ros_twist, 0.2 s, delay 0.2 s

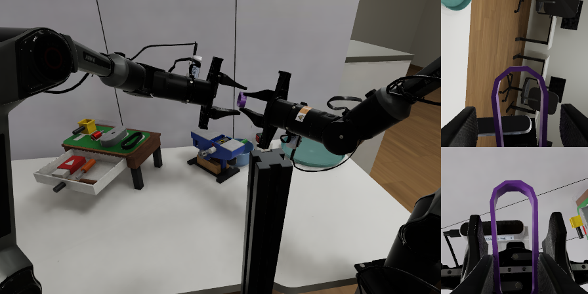R 320 -95 287, 83 56 -1, -19 28 -94, 27. L 358 -80 283, 9 -96 -28, 16 -26 95, 53. Camera -224 70 498, 85 -16 -50, -18 -98 0

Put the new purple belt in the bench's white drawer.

right_twist: {linear: {x: 0.000, y: 0.000, z: 0.000}, angular: {x: 0.00, y: 0.00, z: 0.00}}
right_gripper: {position: 0.000}
left_twist: {linear: {x: 0.000, y: 0.000, z: 0.000}, angular: {x: 0.00, y: 0.00, z: 0.00}}
left_gripper: {position: 0.014}
